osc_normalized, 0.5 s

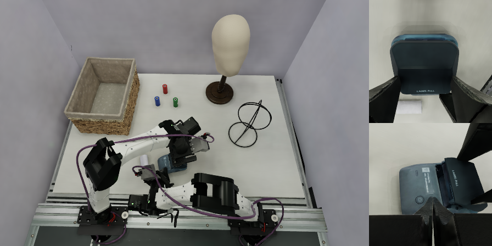R 184 60 58, 98 -3 -20, 6 -89 45, 0. L 229 6 75, 4 -22 -97, -97 -23 1, 63. Camera -134 -28 991, 51 1 -86, 2 -100 0

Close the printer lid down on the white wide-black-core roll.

[0.000, 0.000, 0.000, 0.005, 0.001, 0.000, 1.00, 0.020, -0.082, 0.015, -0.051, -0.008, 0.009, -0.24]
